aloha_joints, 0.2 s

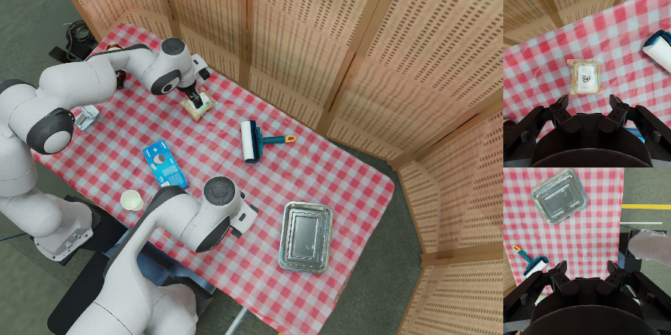R joints 0 -41 0 -154 0 113 44, 327 -248 306, -1 0 -100, -100 -2 1, 85. L joints 0 26 -7 -110 3 136 -39, 621 169 120, -1 -2 -100, -26 -97 2, 85. Camera 219 -420 1451, 23 17 -96, 60 -80 0
[-0.008, 0.453, -0.122, -1.918, 0.050, 2.366, -0.678, 1.00, 0.006, -0.710, -0.003, -2.691, -0.001, 1.970, 0.776, 1.00]

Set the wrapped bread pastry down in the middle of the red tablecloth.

[-0.037, 0.499, -0.097, -1.886, 0.065, 2.375, -0.766, 1.00, 0.006, -0.710, -0.003, -2.691, -0.001, 1.970, 0.776, 1.00]
